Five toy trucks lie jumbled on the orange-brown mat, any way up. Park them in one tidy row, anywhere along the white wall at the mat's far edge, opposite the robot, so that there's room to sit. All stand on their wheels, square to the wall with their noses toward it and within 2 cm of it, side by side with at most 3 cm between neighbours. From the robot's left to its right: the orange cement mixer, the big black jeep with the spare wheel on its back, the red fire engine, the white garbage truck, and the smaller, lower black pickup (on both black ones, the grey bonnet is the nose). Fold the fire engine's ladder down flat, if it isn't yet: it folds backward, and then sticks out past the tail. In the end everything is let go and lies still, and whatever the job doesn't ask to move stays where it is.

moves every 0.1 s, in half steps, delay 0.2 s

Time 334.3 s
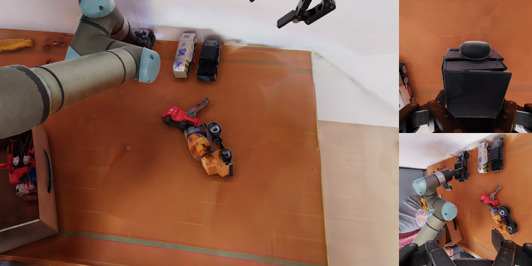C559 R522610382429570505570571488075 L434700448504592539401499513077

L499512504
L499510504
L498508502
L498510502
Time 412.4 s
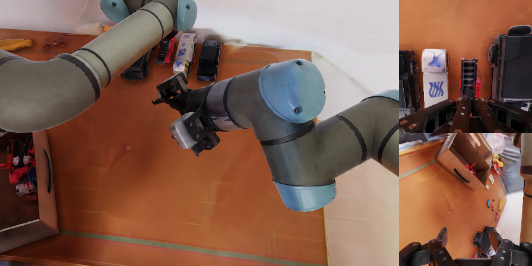C559 R474637343437568537456429556070 L457698453501600507401500516000

L500508500
L500508500
L500508498
L500508498
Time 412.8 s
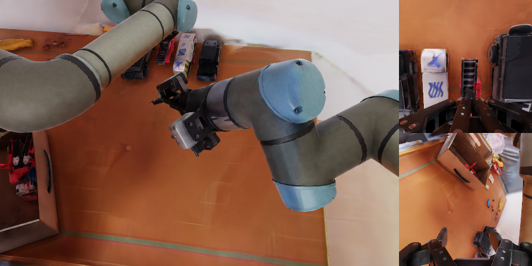C559 R474637343437568537456429556070 L457699453501600507401500516000

L500508498
L500504500
L500506500
L500506500
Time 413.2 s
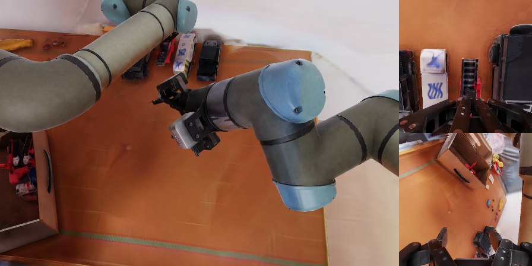C559 R474637343437568537456429556070 L457700453501600507401500516000

L500506500
L500506500
L500506500
L498506500
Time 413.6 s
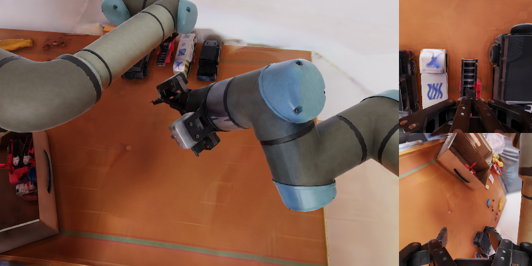C559 R474637343437568537456429556070 L457700453501600507401500516000

L500500500
hold
hold
hold
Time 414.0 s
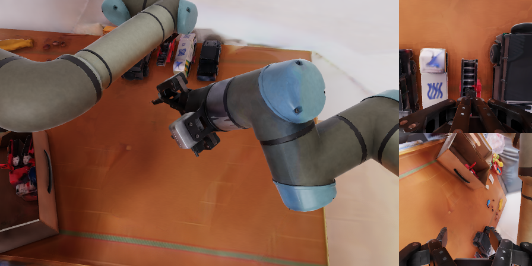C559 R474637343437568537456429556070 L457700453501600507401500516000

L500486500
L500472500
L500474500
L500482502
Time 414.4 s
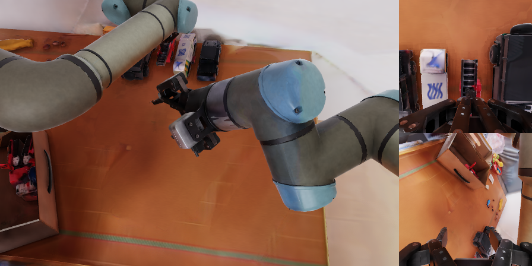C559 R474637343437568537456429556070 L457700453501600507401500515000

L500494502
L500494502
L500496500
L500496500
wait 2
L500460500502500500540
L500424500502500500540
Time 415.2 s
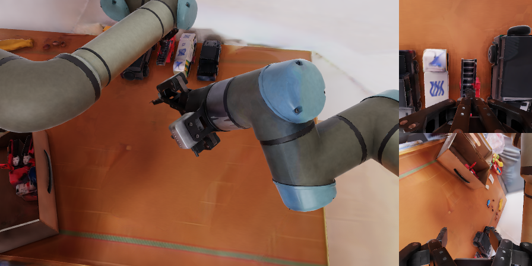C559 R474637343437568537456429556070 L457697453501600507401500515000

L500396500500500500540
L500396500500500500540
L500434500500500500532
L500472500500500500519
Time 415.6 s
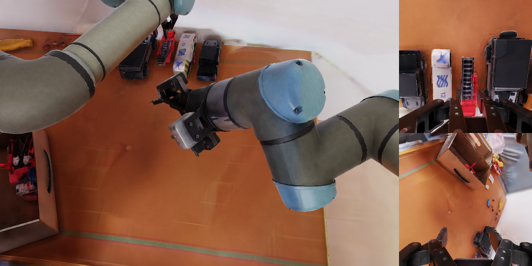C559 R474637343437568537456429556070 L457684453501600507401500515034

L500502500500500500507
hold
L500506500
hold
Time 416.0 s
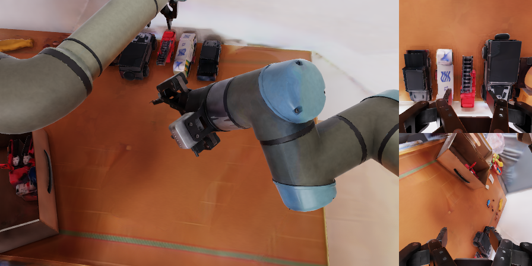C559 R474637343437568537456429556070 L457678453501600508401500515060

hold
hold
hold
hold
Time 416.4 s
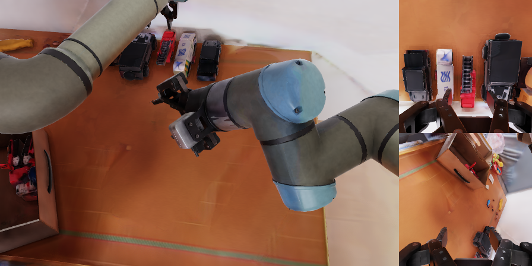C559 R474637343437568537456429556070 L457678453501600508401500515060

hold
hold
hold
hold
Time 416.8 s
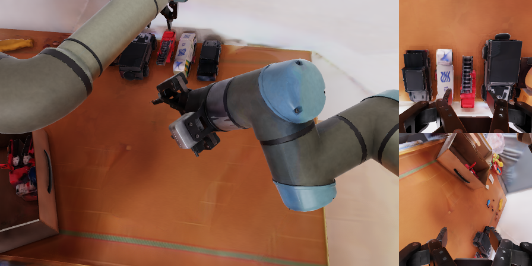C559 R474637343437568537456429556070 L457678453501600508401500515060

hold
hold
hold
hold
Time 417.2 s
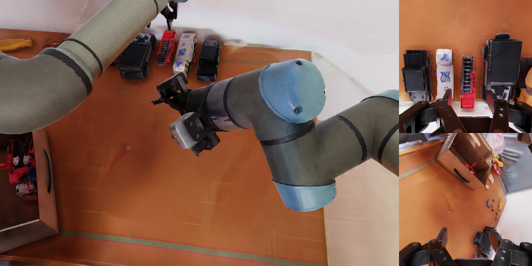C559 R474637343437568537456429556070 L457678453501600508401500515060

hold
hold
hold
hold
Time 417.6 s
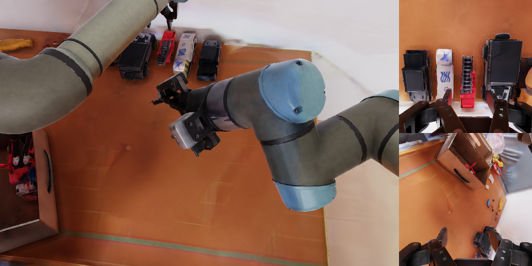C559 R474637343437568537456429556070 L457678453501600508401500515060

done
